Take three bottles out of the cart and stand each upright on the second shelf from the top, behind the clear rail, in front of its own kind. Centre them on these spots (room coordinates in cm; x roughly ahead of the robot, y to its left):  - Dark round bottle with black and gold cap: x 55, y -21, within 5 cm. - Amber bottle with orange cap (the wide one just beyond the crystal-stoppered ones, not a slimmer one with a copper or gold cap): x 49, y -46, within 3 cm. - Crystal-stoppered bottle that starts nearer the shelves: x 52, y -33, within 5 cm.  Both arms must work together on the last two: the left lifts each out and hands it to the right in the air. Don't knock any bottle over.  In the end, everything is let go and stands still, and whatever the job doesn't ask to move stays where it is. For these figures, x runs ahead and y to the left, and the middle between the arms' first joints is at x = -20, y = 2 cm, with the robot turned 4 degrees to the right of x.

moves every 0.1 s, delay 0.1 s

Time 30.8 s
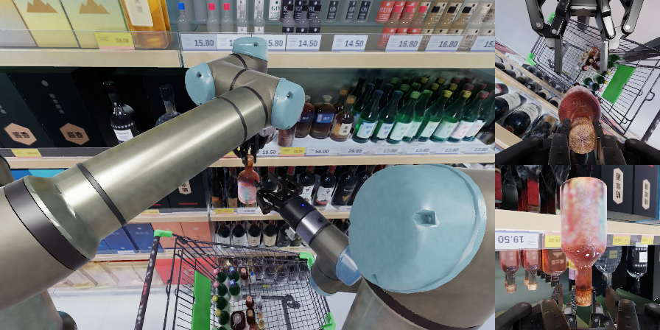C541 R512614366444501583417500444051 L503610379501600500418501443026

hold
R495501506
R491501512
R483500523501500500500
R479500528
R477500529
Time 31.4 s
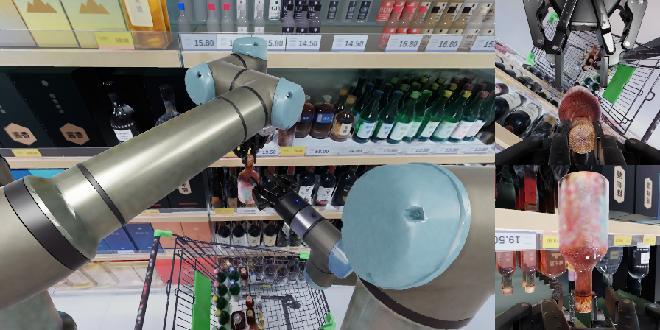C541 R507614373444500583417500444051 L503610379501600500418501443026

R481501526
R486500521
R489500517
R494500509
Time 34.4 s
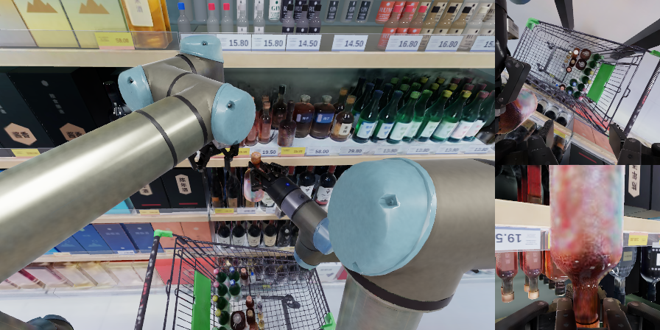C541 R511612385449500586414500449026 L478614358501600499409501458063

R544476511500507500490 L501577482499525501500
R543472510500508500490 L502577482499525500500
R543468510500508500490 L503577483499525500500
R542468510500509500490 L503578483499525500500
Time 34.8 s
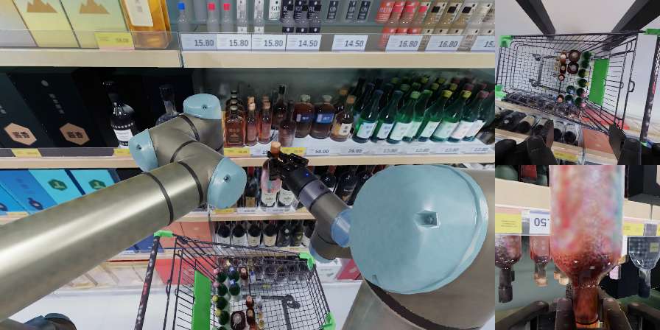C541 R527602389457501591409500457026 L479642352501600498401501489063

R542467511500508500490 L503578483499525501500
R542466511501508500490 L503578483499525501500
R543468511501508500490 L503578483499525501500
R544470511501508500490 L503578483499525500500
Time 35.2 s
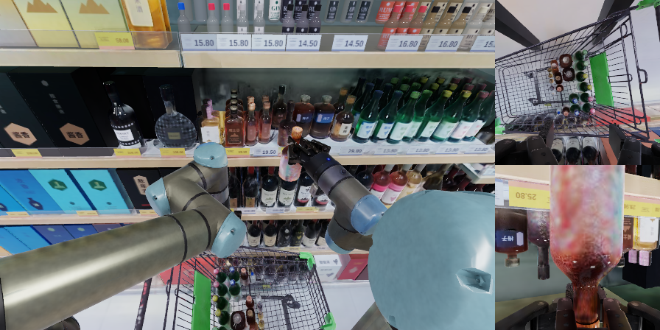C541 R541593392466500594406500466026 L481667347500600498401501517063

R545473512501508500490 L502578483499525500500
R548476513501508500490 L503578483499525500500
R549482513500508500490 L502578482499525501500
R550485513500507500490 L502578482499525501500
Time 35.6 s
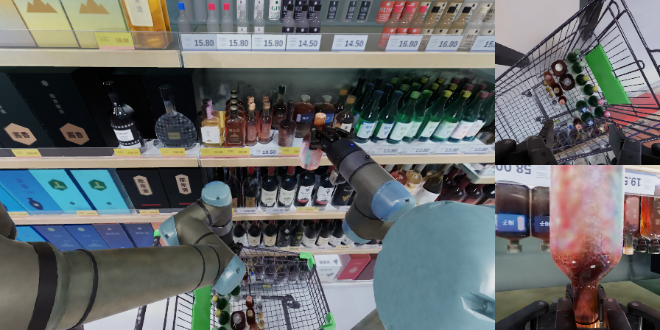C541 R558584397476500597403500476026 L483695342500600497412501547063

R550490514500506500490 L502578482499525501500
R551493515501506500490 L502578483499525501500
R551498516500506500490 L502578484499523501500
R551498516500506500490 L502578485499522501500
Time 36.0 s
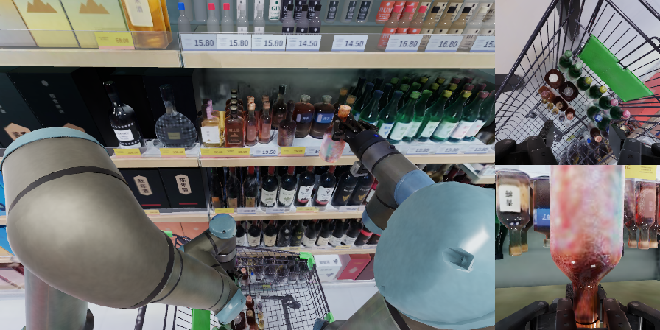C541 R576582402483500599401499483026 L485723336499600497430502572063

R550498518500505499490 L502579486499519501500
R549499521500505500490 L503579488499518501500
R544500529500504500490 L504578490499514501500
R539500536500504500490 L504578492499513500500
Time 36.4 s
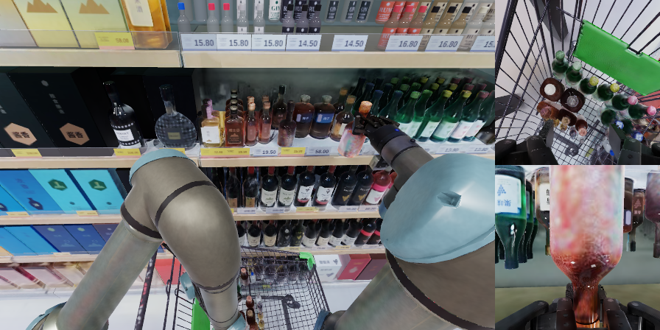C541 R594582409490500599401499490026 L486751332498600496449502586063

R529499542500503499490 L504578493500509500500
R521499543500503500490 L504579494500508500500
R510499542 L504577496500505501500
R507500539 L504575498499503501500
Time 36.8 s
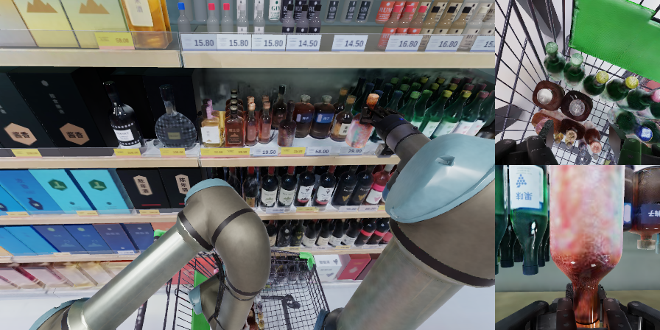C541 R603582424493500600400499493026 L489780330498600496458502591063

R502500532 L503564499
R501499527 L503555499
R500499519 L501538499
R500499515 L500529499
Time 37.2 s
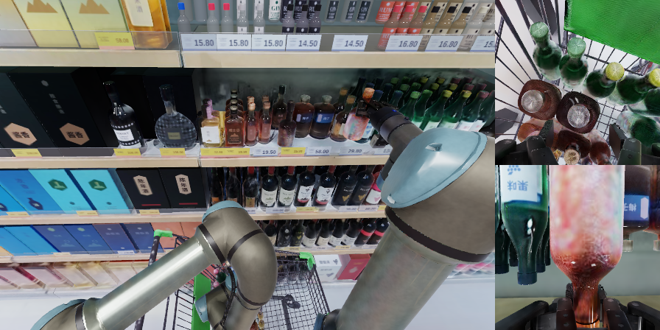C541 R603582435493500600400499493026 L491801330498600496458503591063

R500500508 L499514499
R499499504 L499506499
L498500498
L498500499
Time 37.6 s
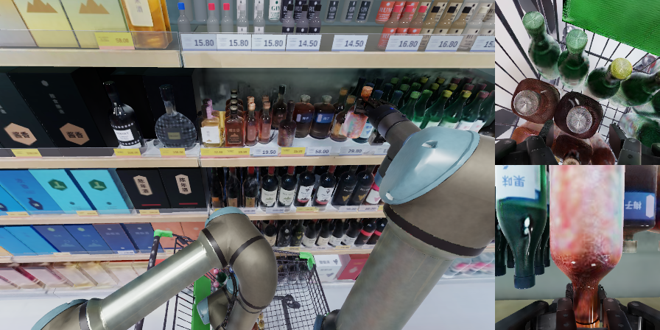C541 R603582437493500600400499493026 L491804330497600496458503591063

L498500499
L498500499
L498500499
L498500499
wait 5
R501509500 L501507500
R501518500 L502514500
R501530500 L503524500
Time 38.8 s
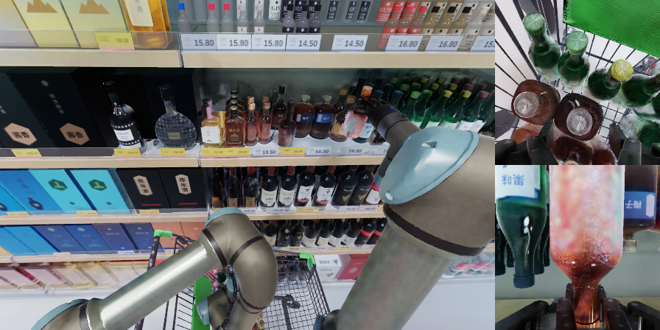C541 R603585437493500600400500493026 L491807330497600496458503591063

R501534500 L503528500500501500500
R501531500500500499490 L503527500
R501524500 L502524500
R501518499 L501520500
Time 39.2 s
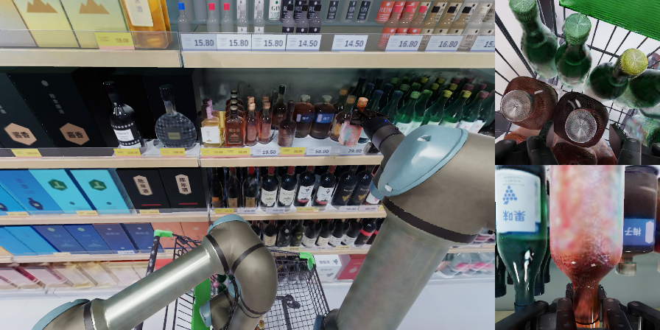C541 R603594437493500600400501493026 L492815330497600496459503591063

R501516499 L501518499
R501511499 L500511499
R501506500 L499505499
R500503500
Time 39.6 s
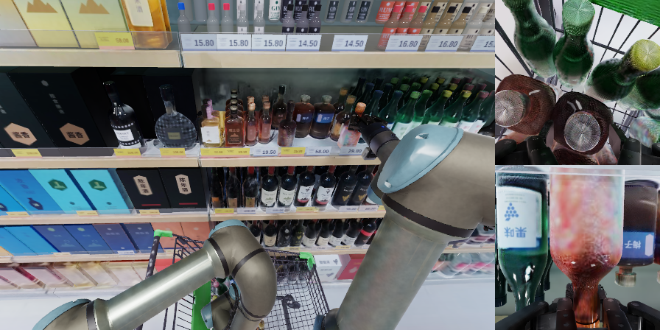C541 R603597437493500600400501493026 L493819330497600496459503591063

R500503500
R500503500
R501502500
R501502500
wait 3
R500503500500500500529 L501502500500500500460
R500504500500500500529 L501503500500500500460
R500503500500500500529 L501503500500500500460
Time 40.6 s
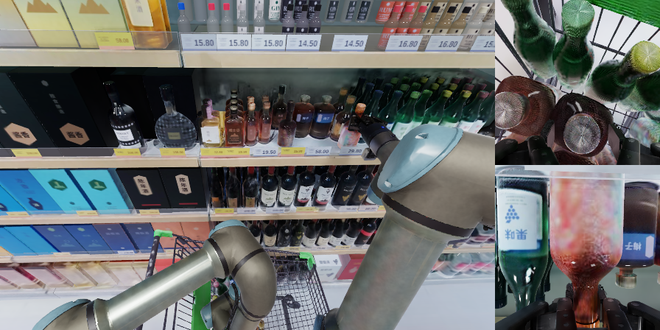C541 R603598437493499600400501493035 L493820330497600496459503591045

R500502500500500501519 L500501500500500500460
R500502500500500501506 L500498500500500500468
L501499501500500500468
L501498500500500500468
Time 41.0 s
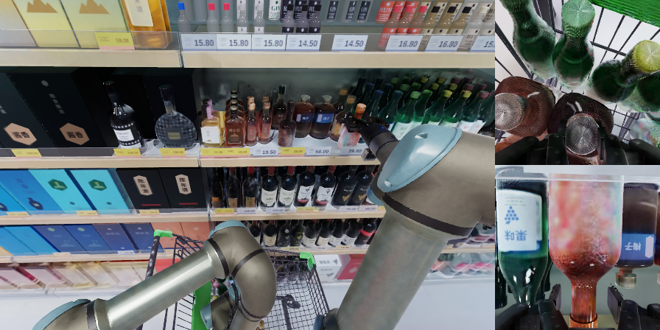C541 R603598437493499600400500493054 L492820330497600495459503591032

L502499501
L503498501
L503499502
L503499501
L503498502
L503498501
L503498501
L503499501
R500500496499500500508 L502490502
R500500491500500500508 L501480502
R501498483500500499508 L500466501
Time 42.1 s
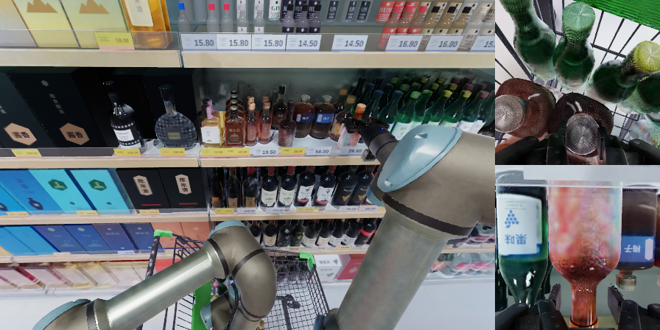C541 R604599435493500600400500493062 L491816329496600495459503591032

R501497477 L499459501
R502497469 L498443501
R502497464 L497432502
R500498457 L496423502
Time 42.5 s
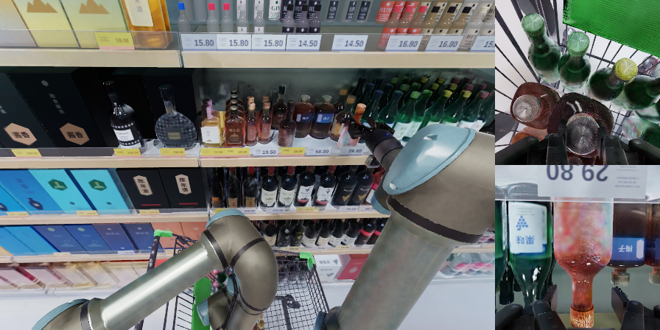C541 R604599425493500600400500493063 L490799329496600495459503591032

R497498454501499500500 L495422502
R487500455500497500500 L495421505
R480501459500496500500 L496421508
R468503467500495499500 L497423516501498500490
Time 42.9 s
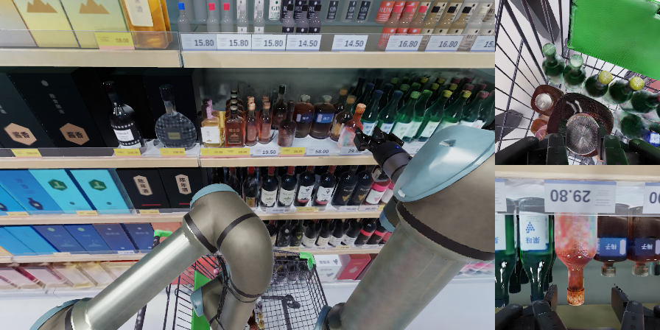C541 R600600410490501600400500490063 L487771330496600495459503591032

R462504473501495499500 L497424521500497501490
R456504481501494500500 L498425526500497501490
R454504483500493500500 L498425526500498501490
R454504485500493500500 L499425526501498501490
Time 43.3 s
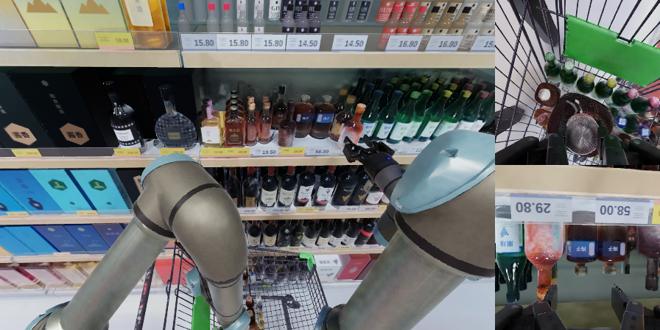C541 R584602401482501598402499482063 L486741339495600495456502590032

R453505485500493499500 L498424526501497501490
R454505485501494499500 L499424527500497501490
R454505484500494500500 L499424527
R455505483500493500500 L499425527500498501490
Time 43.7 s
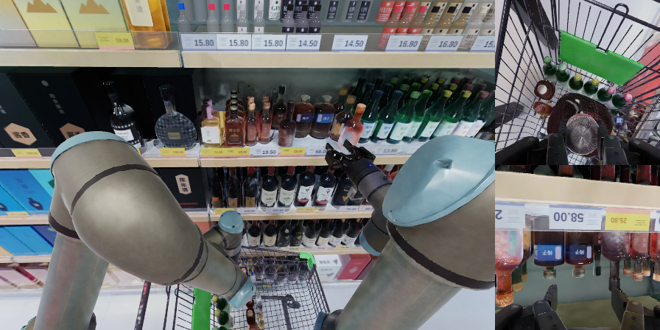C541 R567605395474501597403500474063 L485714348493600494453502588032

R455505482500493500500 L498425526501497501490
R456505481501493499500 L498424527501497501490
R455505480501493499500 L498424527500497500490
R456505479501493500500 L498424527500497500490
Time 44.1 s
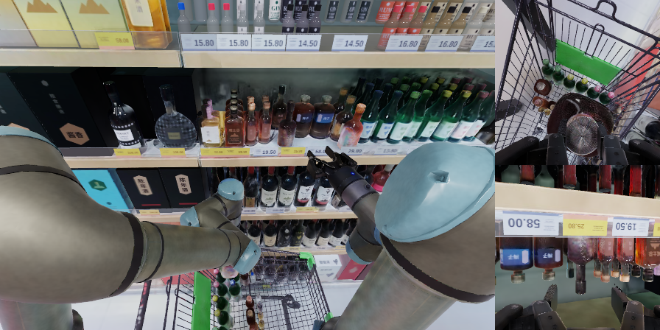C541 R553607389467501594406500467063 L484691356492599494450501587032

R457506478500492500500 L498424526500497501490
R458507477500492500500 L498424526
R458507477500492499500 L498424526501498501490
R458506476501492500500 L500424526500497501490
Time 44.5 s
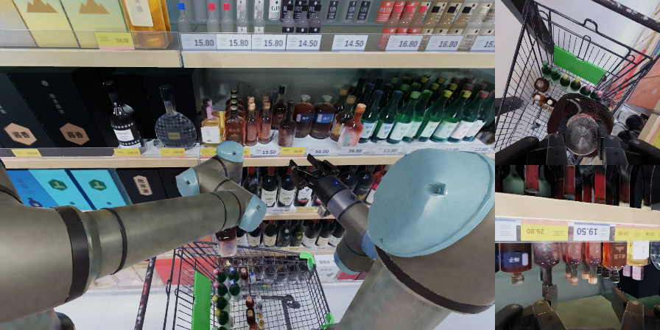C541 R538610381458501591409500458063 L482664365490599493448501585032

R459506476500493500500 L503423525500497501490
R462506477500493500500 L511424524500497501490
R464505478500493500500 L518426522
R469504481501494500500 L529431520
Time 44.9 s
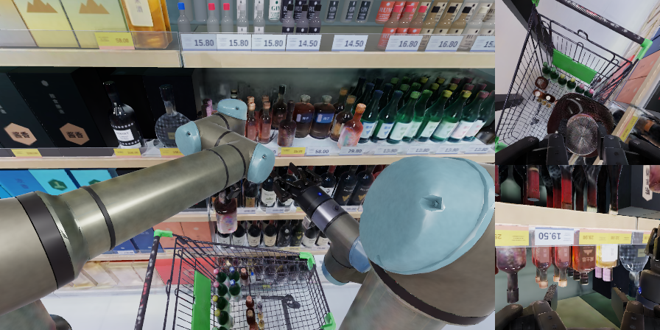C541 R522612372449501586414500449063 L487634375489599493444500583032

R472504483500495500500 L536438516501499500490
R478504486500496500500 L538450511
R481503488500496500500 L536459508
R486502491 L528473505
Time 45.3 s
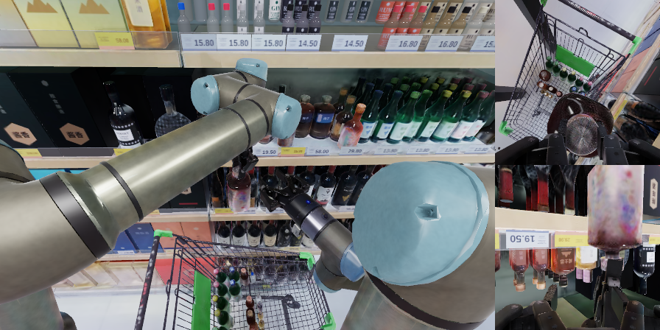C541 R515614368445501583417500445063 L498618379489599493444499583032

R488501493501498500500 L523480503
R494500496 L512490501
R497500498 L506495500
hold
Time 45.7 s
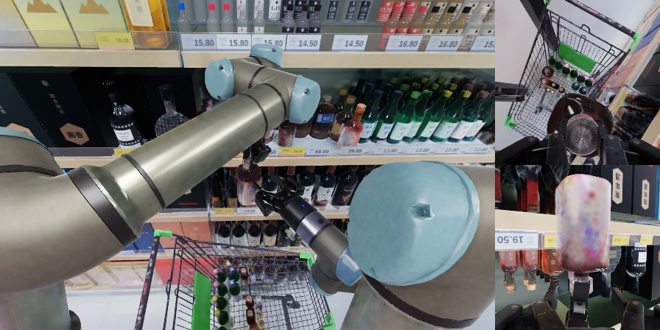C541 R512614366443500582418500443063 L503614380489599493444499583032

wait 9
R496498507
R493497513
R486495523
R482495529
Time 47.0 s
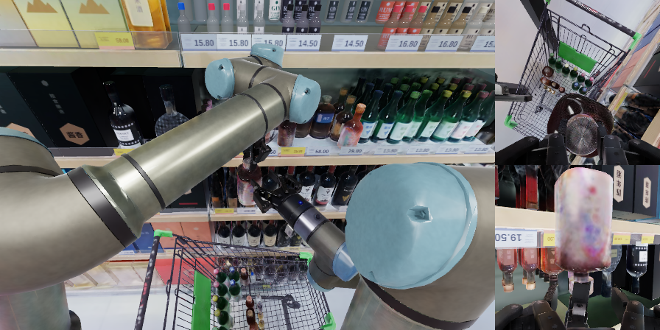C541 R509613371443500582418500443063 L504613380489599493444499583032

R480495530
R483498526
R487500520
R489501516
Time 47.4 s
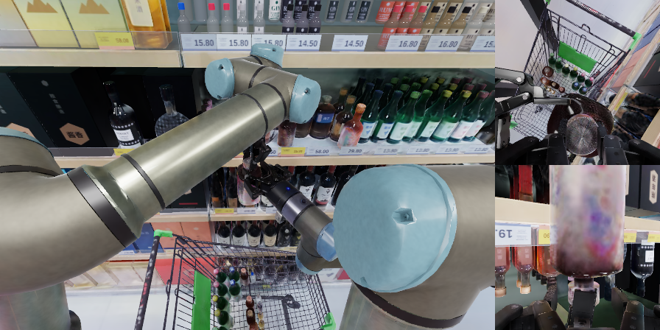C541 R503612380443500582418500443063 L504613380489599493444499583032

R494501509
R498501504
hold
hold
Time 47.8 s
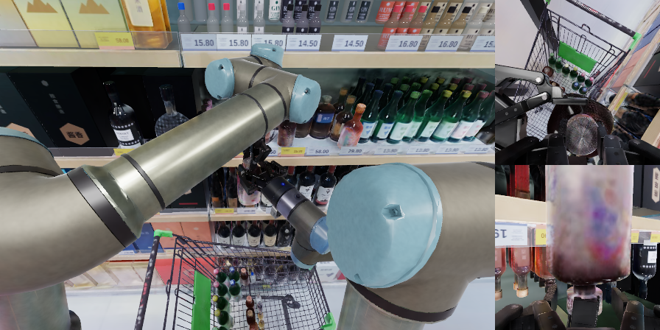C541 R502612382443500582418500443063 L504613380489599493444499583032

R500501501499500499460
R499501502499500499460
R499499501500500500460
R500499501501500500460
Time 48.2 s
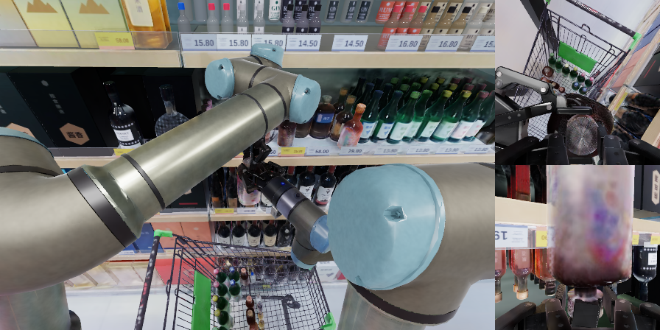C541 R502612382443501582418500443033 L504613380489599493444499583032

R500499500500500500468
R500500500500500500468
R500500500500500500468
hold
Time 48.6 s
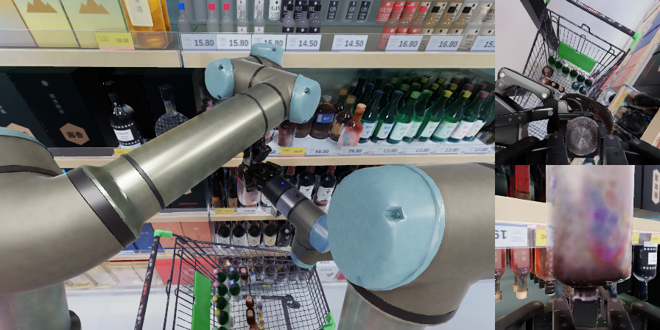C541 R502612382443501582418500443032 L504613380489599493444499583032

hold
hold
R501500500 L500500500499500500517
L500499500499500500517
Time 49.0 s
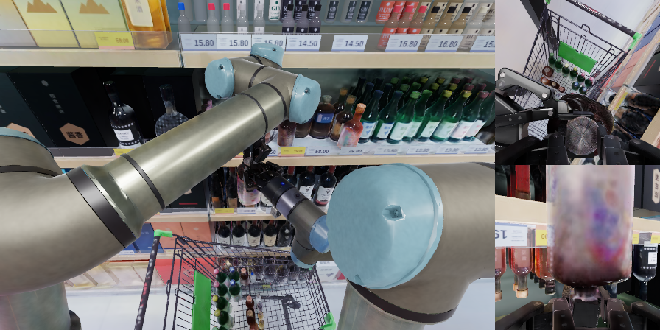C541 R502612382443501582418500443032 L504613380489599493444500583035

L500489500499500500517
L499481500500500501509
L488469493
L476465485
